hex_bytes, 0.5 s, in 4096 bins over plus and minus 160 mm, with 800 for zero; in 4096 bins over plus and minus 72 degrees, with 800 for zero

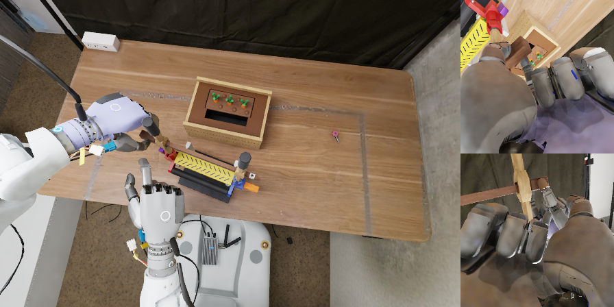R -210 526 105, -46 44 77, -63 45 -64, 32, tips -64 -139 231, -60 -181 231, -30 -142 132, -10 -145 128, 10 -152 121. L -204 567 198, 0 100 0, 33 0 94, 15, tips -52 160 212, -52 186 215, -24 158 120, -4 160 116, 15 166 107. Camera 882, 0 96 27, 100 0 0

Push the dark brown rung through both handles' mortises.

800800800800800800A2C8008008008008008008008008008008008008008008007F57FC802805801805AED7D27AC81F7E4848814800800800800800800800800800
